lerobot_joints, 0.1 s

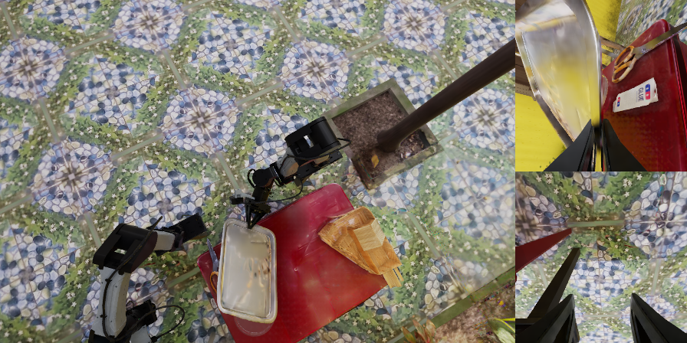R joints -42 88 65 -68 0 -40, 190 -484 116, -1 1 -100, -4 -100 -1, 49. L joints -92 100 18 69 -43 54, 102 -48 113, 65 -74 -17, -44 -18 -88, 8. Camera 141 -37 1116, -19 10 -98, 47 88 0
{"right_j1.pos": -42.2, "right_j2.pos": 88.2, "right_j3.pos": 65.4, "right_j4.pos": -67.9, "right_j5.pos": 0.0, "right_j6.pos": -40.1, "right_grip.pos": 50, "left_j1.pos": -91.8, "left_j2.pos": 100.1, "left_j3.pos": 18.5, "left_j4.pos": 68.6, "left_j5.pos": -42.6, "left_j6.pos": 54.3, "left_grip.pos": 8}

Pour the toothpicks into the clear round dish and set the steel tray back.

{"right_j1.pos": -42.2, "right_j2.pos": 88.2, "right_j3.pos": 65.4, "right_j4.pos": -67.9, "right_j5.pos": 0.0, "right_j6.pos": -40.1, "right_grip.pos": 50, "left_j1.pos": -92.0, "left_j2.pos": 95.7, "left_j3.pos": 18.8, "left_j4.pos": 54.9, "left_j5.pos": -41.9, "left_j6.pos": 52.9, "left_grip.pos": 0}
